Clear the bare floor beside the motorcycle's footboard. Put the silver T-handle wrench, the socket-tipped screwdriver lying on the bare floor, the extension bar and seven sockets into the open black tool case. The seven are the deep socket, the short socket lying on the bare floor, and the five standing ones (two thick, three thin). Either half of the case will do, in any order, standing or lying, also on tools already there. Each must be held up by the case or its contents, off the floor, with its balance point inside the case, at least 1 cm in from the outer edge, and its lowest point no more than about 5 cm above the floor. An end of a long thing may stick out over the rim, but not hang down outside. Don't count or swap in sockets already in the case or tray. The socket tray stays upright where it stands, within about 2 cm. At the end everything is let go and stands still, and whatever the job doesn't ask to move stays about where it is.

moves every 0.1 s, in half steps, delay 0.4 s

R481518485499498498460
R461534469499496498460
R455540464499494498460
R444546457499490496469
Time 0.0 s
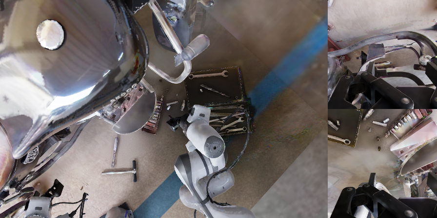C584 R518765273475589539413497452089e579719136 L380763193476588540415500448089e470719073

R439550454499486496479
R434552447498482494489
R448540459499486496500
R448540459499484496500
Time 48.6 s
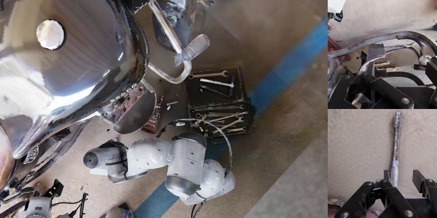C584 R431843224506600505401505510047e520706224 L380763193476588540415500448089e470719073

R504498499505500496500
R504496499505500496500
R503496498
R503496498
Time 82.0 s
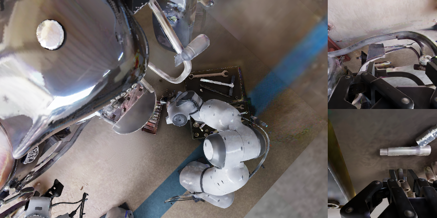C584 R512857306490587548402500480023e562709238 L380763193476588540415500448089e470719073

R501498504503504500489
hold
hold
hold
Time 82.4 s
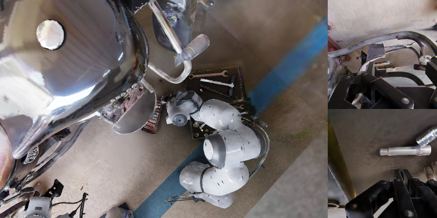C584 R512857306491587548402500481011e562709238 L380763193476588540415500448089e470719073

hold
hold
hold
hold
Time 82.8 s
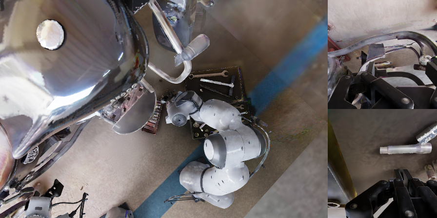C584 R512856307491587549402500482011e563709238 L380763193476588540415500448089e470719073

R502500496
R502500496
R502500496
R502500496
R502500496
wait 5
R501464494
R503428488
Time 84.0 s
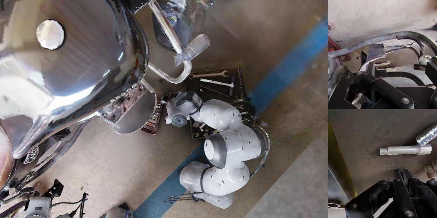C584 R512857306491587549402500482011e562708238 L380763193476588540415500448089e470719073

R512402483500502500490
R524384479500506500490
R549398485500510497490
R571418490502512496490
R586446497501514494490
R595468502499516498490
R598480505497520500490
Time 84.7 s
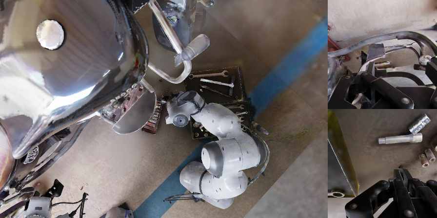C584 R513847306490587549401498485011e559703231 L380763193476588540415500448089e470719073

R596486509497520502490
R573488506497514502490
R565488508498512504490
R560486509498510504490
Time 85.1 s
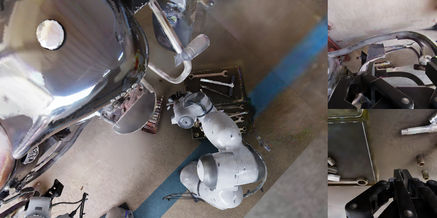C584 R526840306497586551400501493011e556698221 L380763193476588540415500448089e470719073

R557496512498510504490
R551504514499508506490
R541508514499506506490
R527510515499504506490
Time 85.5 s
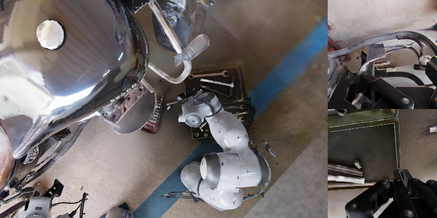C584 R538841307503586550400502503011e558698220 L380763193476588540415500448089e470719073

R513516517499502506490
R503520518
R500524520
R498524520
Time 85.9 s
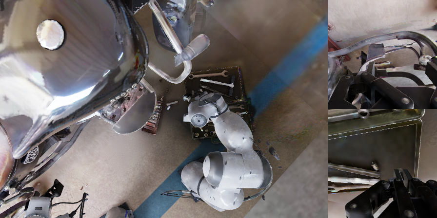C584 R547842307506586550400502508011e560698220 L380763193476588540415500448089e470719073

R498524520
R498522520
R495520519
R495512519
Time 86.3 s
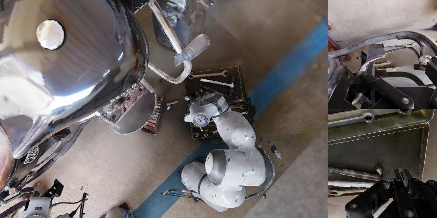C584 R549844307506587550400502509011e563699222 L380763193476588540415500448089e470719073

R495508519
R495502519
R495500519
R493500518
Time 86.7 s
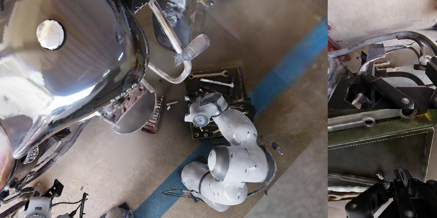C584 R549847307506587549400502509011e565701224 L380763193476588540415500448089e470719073

R495500516
R495500516500498503519
R495500516500498503519
R495500516500498503519
R495500516500498503510
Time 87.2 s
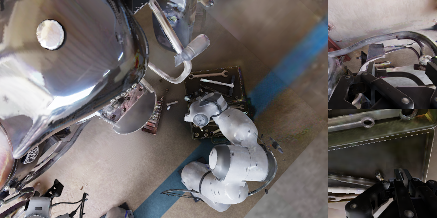C584 R549848307506587549400501509011e566701225 L380763193476588540415500448089e470719073

R495500516
R495502514
R496502508
R495502504
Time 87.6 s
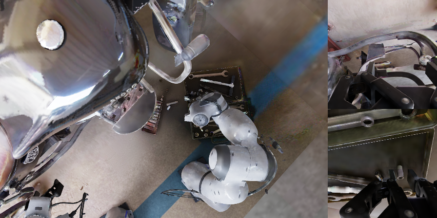C584 R549848307506587550400501509030e566701225 L380763193476588540415500448089e470719073

R497502502
hold
hold
hold
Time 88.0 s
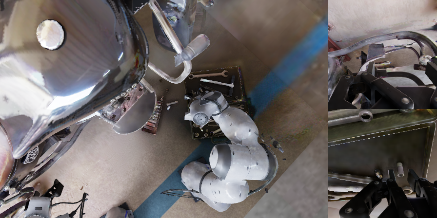C584 R549848309505586550400500509030e566702226 L380763193476588540415500448089e470719073

hold
hold
hold
hold
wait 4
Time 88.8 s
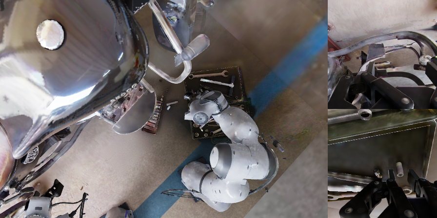C584 R548848309505586550400500508030e567702226 L380763193476588540415500448089e470719073

hold
R492470493
R486442488
R463432485501496502511
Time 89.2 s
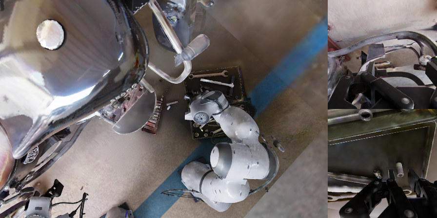C584 R548848309504587549400500508030e567702226 L380763193476588540415500448089e470719073

R445428482501492502511
R454444480502492499508
R452464474502492499500
R452478471498490501500
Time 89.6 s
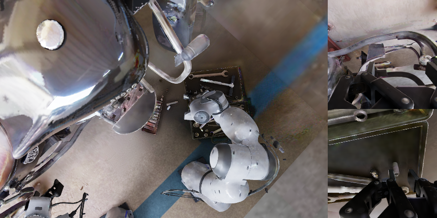C584 R546846309501588548400497508031e566701225 L380763193476588540415500448089e470719073

R437490471496488505500
R422496472495486506500
R423498476495486506500
R414504478495484509500
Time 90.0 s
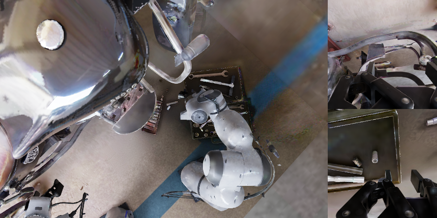C584 R537839309496588548400494502041e560699221 L380763193476588540415500448089e470719073

R412510477493484511500
R413514482494484512500
R433514489495488509500
R439514494496490508500
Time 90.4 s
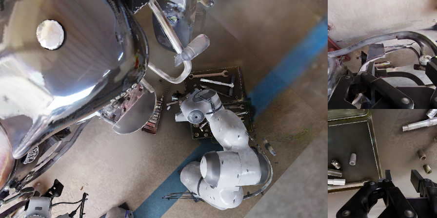C584 R526837306488588545401489495041e558699222 L380763193476588540415500448089e470719073

R449512496498492507500
R452510497496494505500
R455508497498494504500
R462508497
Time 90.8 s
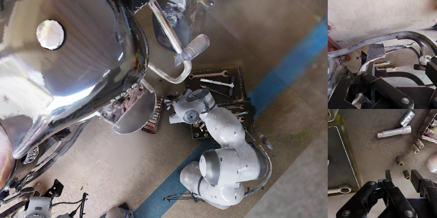C584 R514838303480589541402484488041e558700224 L380763193476588540415500448089e470719073

R472508496500496503500
R478508497
R479506499
R479506499500498500500
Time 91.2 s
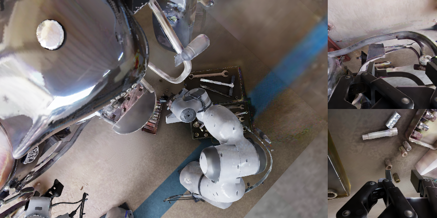C584 R507840303476589539403481485041e558701227 L380763193476588540415500448089e470719073

R480506500
R486506501
R493506501
R501506502
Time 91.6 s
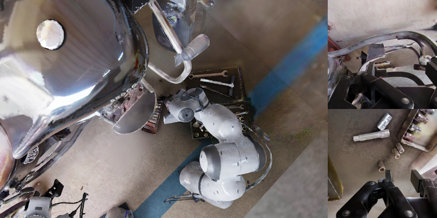C584 R504840302474589538404479483041e558702229 L380763193476588540415500448089e470719073

R504506502
R504506502
R504506502
R504506502
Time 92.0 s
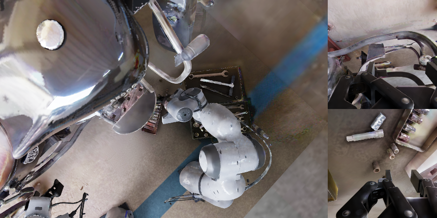C584 R501840302473589537404478482041e558702230 L380763193476588540415500448089e470719073

R504506502
R503504500
hold
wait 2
R500522503
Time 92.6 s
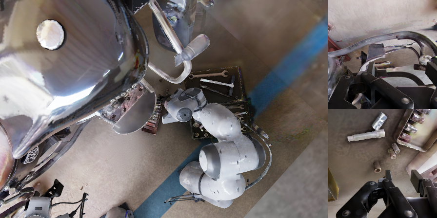C584 R502841302474589538404479483041e558702230 L380763193476588540415500448089e470719073

R496540505
R495540504
R491542507
R491538512499502506500
R494530512501502507500
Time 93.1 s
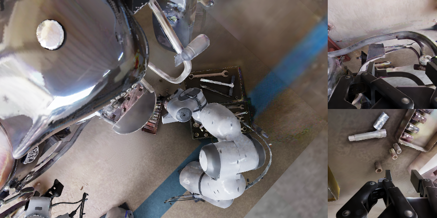C584 R502842302475589538403481483041e558703231 L380763193476588540415500448089e470719073

R493526511501502507500
R493522511501502507500
R493518511499502506500
R492512509499502506500
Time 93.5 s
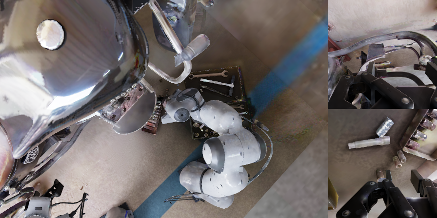C584 R502848303476590538403482482041e562707236 L380763193476588540415500448089e470719073

R493510508
R496510508
R496514508
R496512508
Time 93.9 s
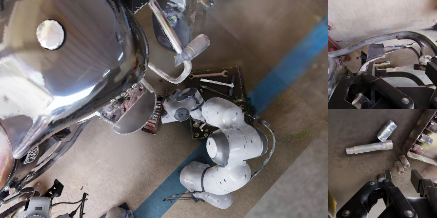C584 R501853303475589537403481482041e565710240 L380763193476588540415500448089e470719073

R495508506
R496502505
R496498505
R498496504
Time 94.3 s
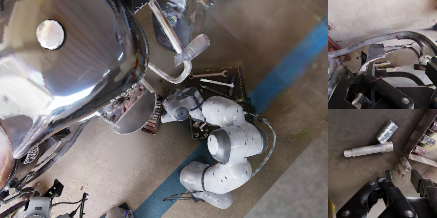C584 R501855304475590537404481482041e566712242 L380763193476588540415500448089e470719073

R499494506
R498494504
R498494504
R498494504
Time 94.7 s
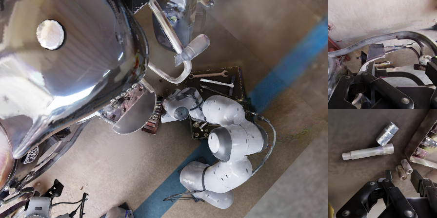C584 R500856304475590537404480482041e567714243 L380763193476588540415500448089e470719073

R498494504
R498494504
R500494503
R500496503
R501498502501502502460
R500500500501502502460
R500500500501502502462
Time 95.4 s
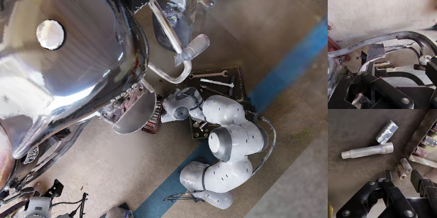C584 R500856304474589537404480482041e567714243 L380763193476588540415500448089e470719073

R499500498500502500472
R500500497498502501482
R500500497498500501488
R500500497498500501488
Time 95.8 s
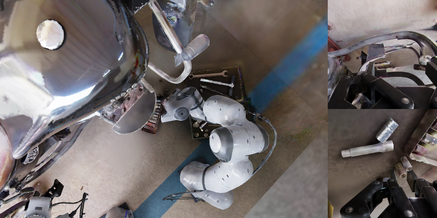C584 R500856305474589538404479482022e568714243 L380763193476588540415500448089e470719073

R500500497498500501488
hold
hold
hold
